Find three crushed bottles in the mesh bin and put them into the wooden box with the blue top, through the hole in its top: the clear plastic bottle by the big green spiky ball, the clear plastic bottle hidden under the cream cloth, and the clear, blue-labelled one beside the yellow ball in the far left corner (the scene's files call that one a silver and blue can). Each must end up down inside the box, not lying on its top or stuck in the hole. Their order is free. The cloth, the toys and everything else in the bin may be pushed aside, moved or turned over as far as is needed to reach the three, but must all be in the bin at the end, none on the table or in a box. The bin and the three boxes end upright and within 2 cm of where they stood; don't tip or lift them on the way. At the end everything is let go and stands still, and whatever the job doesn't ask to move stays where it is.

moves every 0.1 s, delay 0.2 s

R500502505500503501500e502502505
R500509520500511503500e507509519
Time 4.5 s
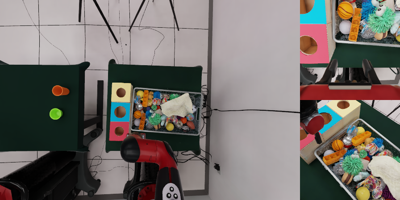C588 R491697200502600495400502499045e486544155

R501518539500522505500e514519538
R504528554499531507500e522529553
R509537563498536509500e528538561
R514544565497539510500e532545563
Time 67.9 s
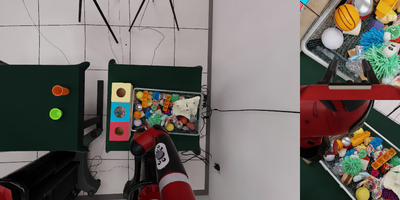C588 R499731206507598519422517440042e495563183

hold
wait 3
R501505503499505495500
R503510506498510490500
R496510506499506491500
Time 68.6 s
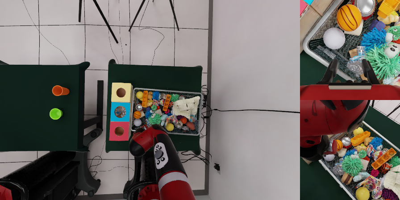C588 R499731206508598518421518441042e493563183

R494511505499505491500
R499513504498508489500
R497511505498505491500
R496512504498503493500
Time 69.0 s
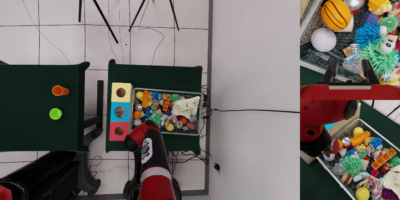C588 R501735209523596514416527452042e479569183

R501513505498505493500
R501513505499505493500
R501513504500502496500
R502512503
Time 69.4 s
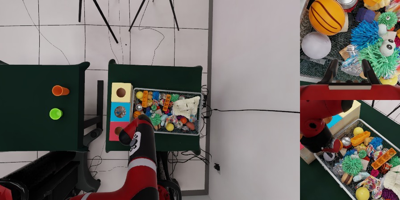C588 R501739211534593509416535459042e468576184

R504510502499500499500
R505509502
R506509503
R506509503
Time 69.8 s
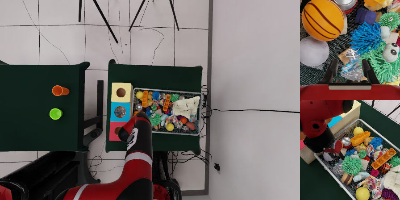C588 R502743212537593508416537460042e465581186

R506508502
R506507501
R506506501
R505506502
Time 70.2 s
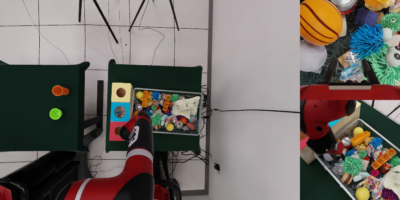C588 R503746213537593508416537460042e466583188

R505506502
R505505501
R504503501
R504503501
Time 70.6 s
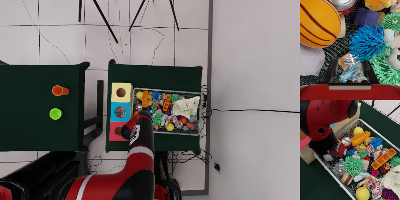C588 R505748213537593508416537460042e467585190

R503504501
R503504501
R503504501
R503504501
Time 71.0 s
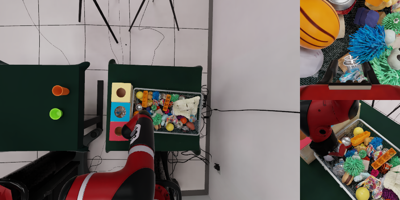C588 R505749213537593507416537460042e467586190

R503504500
R503503500
R503502501
R503503501
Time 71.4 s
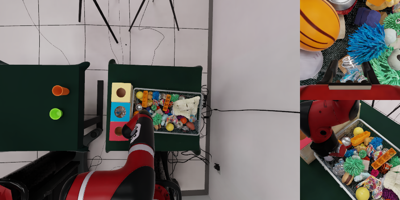C588 R505750213537593507416537460042e467587191

R503503501
R503503500
R503503501
R503504501
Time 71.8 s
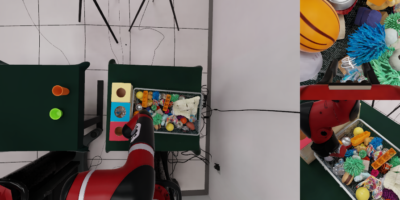C588 R506751214537593507416537460042e467588191

R503504501
R502503500
R502502500
R502501500
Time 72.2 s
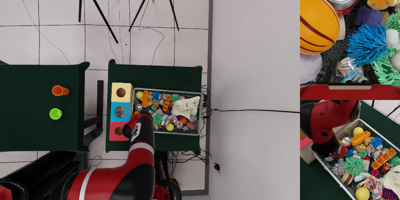C588 R506752214537593507416537460042e467589192

hold
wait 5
R500500501500500500494
R500500501500500500494
R500500500500500500488
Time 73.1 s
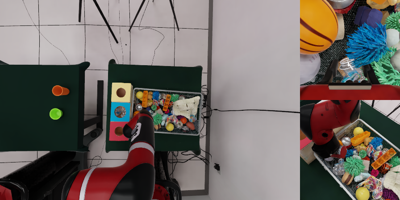C588 R506752214537593508416537460042e467589192

R500500499500500500488
R500500499500500500488
R499500499500500500488
R499500499500500500488
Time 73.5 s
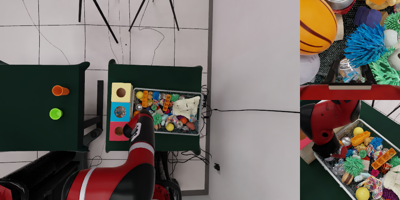C588 R507752214537592508416537460035e467589192

R499500499500500500488
R499500499500500500494
R498500499500500500494
R498501499500500500494
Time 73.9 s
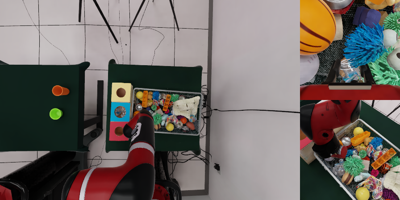C588 R507752214537592508416537460033e467589192

R498501499500500500504
hold
R498500499
R498500499
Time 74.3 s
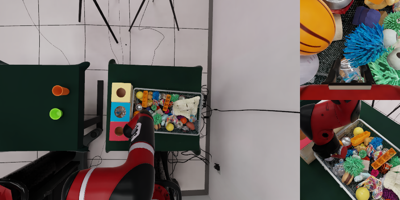C588 R507752214537592508416537460033e467589192

R498500499
R498500499
R498500499
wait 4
R497495500
R494490500
R494489501
R494488502
R495486503
R495484504
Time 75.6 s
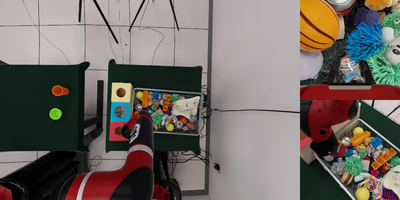C588 R505749214538592508416537460033e466587190

R496484504501499501500
R496484505503499503500
R498484505504500503500
R501485505503500503500
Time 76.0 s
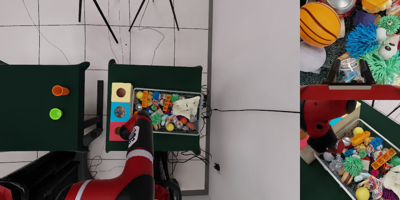C588 R503744214537593509416537459033e467582187

R502485505505499506500
R502484505508499509500
R506483503509499508500
R505483504510499509500
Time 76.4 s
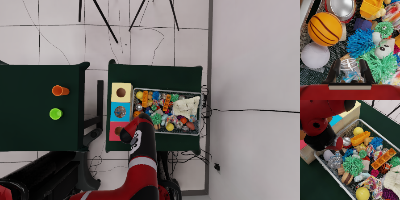C588 R500738215529594515415533459033e470575184

R505483504510498511500
R508487502507499508500
R508488503508499508500
R503486505510498511500
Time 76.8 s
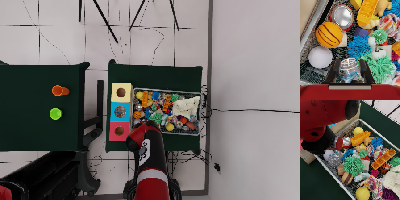C588 R500733216515595528412526460033e477568182

R507488502508499508500
R509487502508500508500e518493499
R505486503510498510500
R508489501507499507500
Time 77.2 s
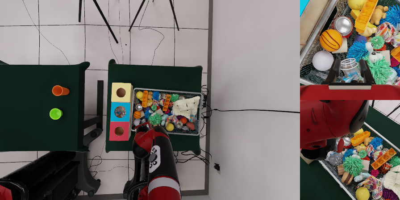C588 R499728217502592540410519460033e484564181

R509489501507499507500
R505485504510498510500
R509489502507499508500
R509490501507500508500
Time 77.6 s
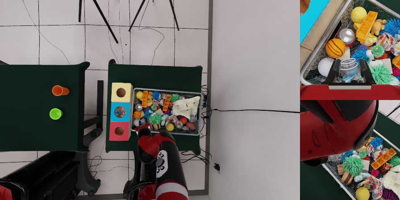C588 R498723218488586550410512457033e488563182

R505486504510499510500
R508491500507499507500
R509492500507499508500
R505488502510498511500
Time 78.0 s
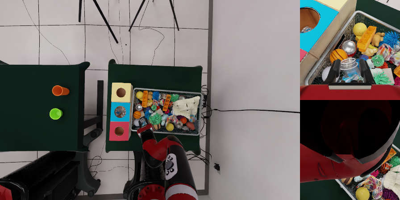C588 R498718219475577559410505456033e495564184

R509492500507500508500
R510499498502501503500
R507500500
R505500501
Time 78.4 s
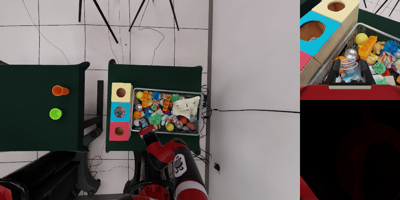C588 R498714220465567566411500454033e502567188

R504500501
R504500501
R504500501
R504500501
R504500501
R503500501
R502500501
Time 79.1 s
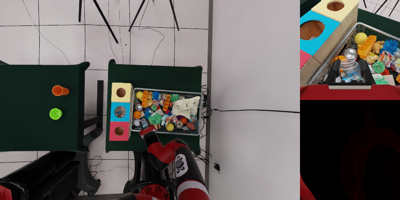C588 R499714220465566566411500454033e503567188

hold
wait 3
R490496509e489494493
R462485529501500498500e467482479
R421467548e441469459
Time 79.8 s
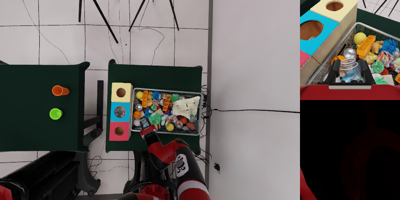C588 R499714220466567566411499454033e502566187

R387451550503498501500e429463443
R379446536504496503500e435467440
R405458516503495503500e455478454
R449479503502496501500e477489476
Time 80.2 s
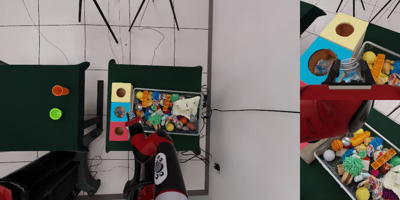C588 R473703236469567567409501458033e487557175

R482493499
R494499498
R496499498
R496499498
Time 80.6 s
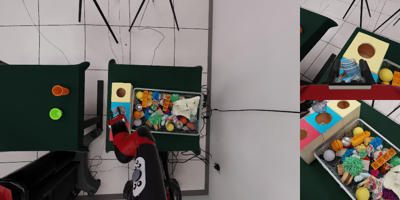C588 R456695238466565568411500455033e477553165

R496499498
R496499498
R496500498
R497500498
R498500499
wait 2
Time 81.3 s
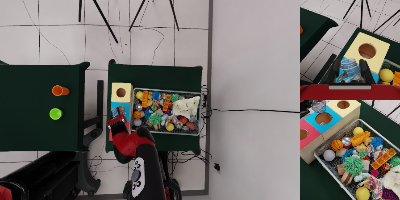C588 R455695238465565567411500454033e477553165

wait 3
R498506499499500500500
R498512500
R499517500498499500500
R499518500
R500517501
R502517501
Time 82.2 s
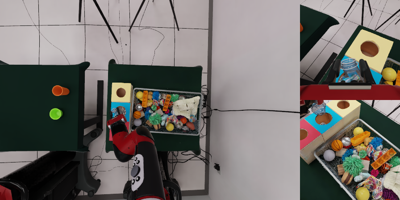C588 R454699238465566566411499454033e476555168

R500517500
R500516500502500500500
R500516500504500502500
R501519497507500504500
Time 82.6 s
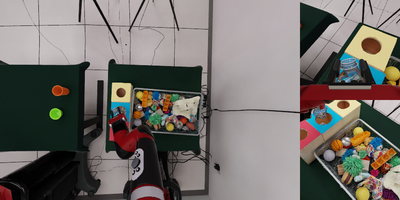C588 R454705238465566567411499454033e474561173

R502520497510501505500
R505522494509501504500
R505523491508500504500
R506522491505500503500
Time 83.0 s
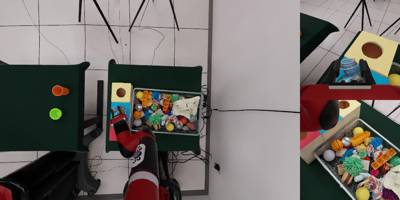C588 R454709239461553575411500454033e468572181

R507523492
R508518495498501499500
R509516498497501498500
R509515498494501496500
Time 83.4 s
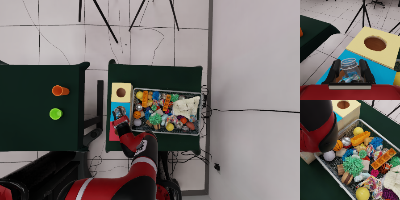C588 R454716236458547578412499453033e467583189

R509515498491501495500
R506511499487500494500
R503508501485500493500
R502503507486500492500
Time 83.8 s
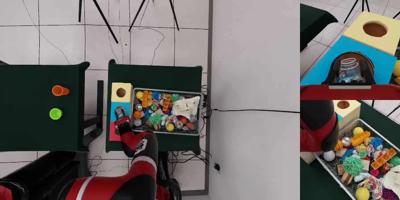C588 R457723233463559571411499454033e467583188

R501503507486499492500
R500504508486499492500
R500506509485500493500
R500508510487500494500
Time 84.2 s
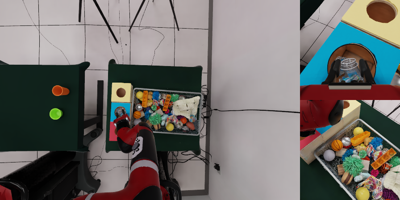C588 R457728232471579555411500454033e473574185

R500509511489501496500
R501511509491501496500
R501513508491501496500
R502509505495501498514
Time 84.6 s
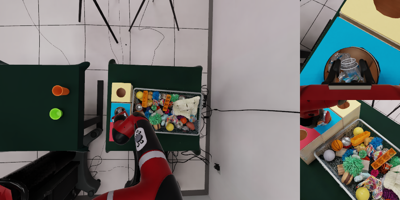C588 R457732234480590539412500453033e485572188

R502503505499501501508
R504501502500501500505
R504501501
R503501501
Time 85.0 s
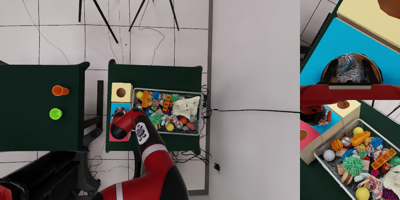C588 R456734235482593533412500453041e489574191

hold
hold
hold
R502496499
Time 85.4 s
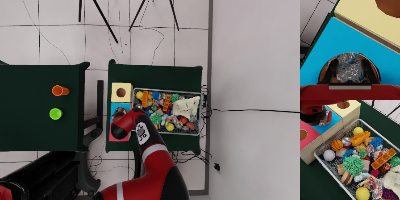C588 R457734235483593533411500454041e489574191

R503490496
R504486495
R505484496
R506484496
R506484496
R506485497
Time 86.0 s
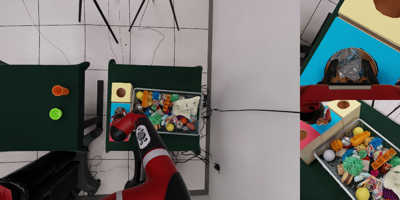C588 R457730233483593533411500453041e490570188

R506487498
R506487498
R506486496
R506485496
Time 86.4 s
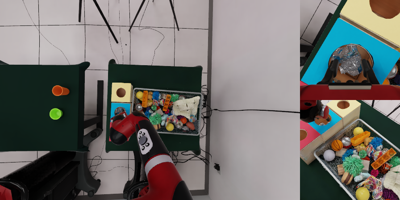C588 R458724231483593533411500453041e492565185

R506485496
R506484497
R506484496
R506484497
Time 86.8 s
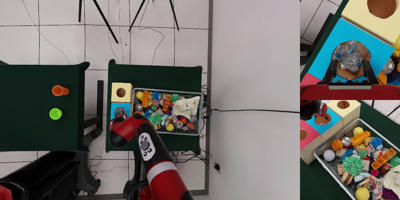C588 R459719229483593533412500453041e494561181

R506488497
R506488498
R506486496
R506484496
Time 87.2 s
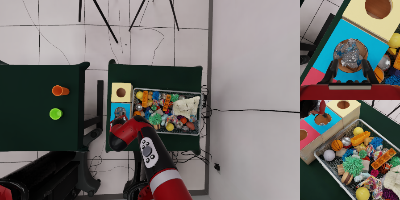C588 R460714228483593533411500453041e496556177

R507484496
R507485497
R507485497
R507485496
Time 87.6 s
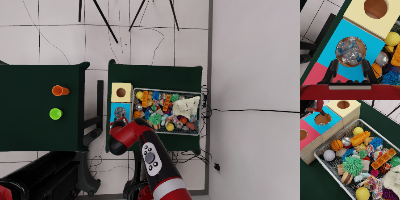C588 R461708226483593533412500453041e498552173

R506487497
R505493499
R504498501
R503500500
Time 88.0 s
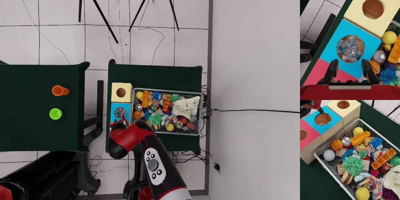C588 R462704224483593533411500454041e500549169

R503500500
R503500500
R503500500
R503500501
R502499501
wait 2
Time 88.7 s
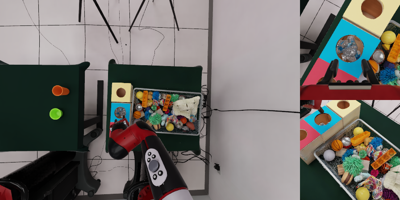C588 R463703224483593533411500454041e501549169

hold
hold
hold
hold
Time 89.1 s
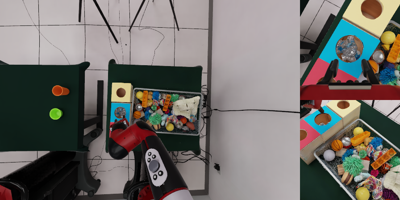C588 R463703224483593533411500454041e501549169

hold
hold
hold
hold
